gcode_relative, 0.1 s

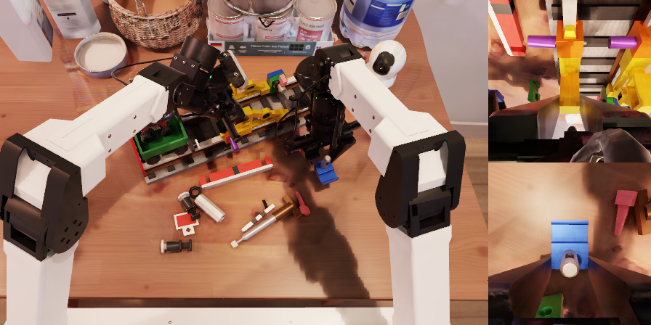R 371 -179 54, -25 -10 -96, -40 92 1, 36. L 450 -10 103, 27 -59 -76, 90 43 0, 20. Camera 3 -4 784, 45 -2 -90, 2 -100 3

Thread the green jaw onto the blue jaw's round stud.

T1 G91 G1 X3.8 Y1.5 Z11.7 A0.2 B-0.5 C0.0 S23.3
T2 G91 G1 X-0.1 Y-0.5 Z-0.2 A0.0 B0.0 C0.0 S34.1
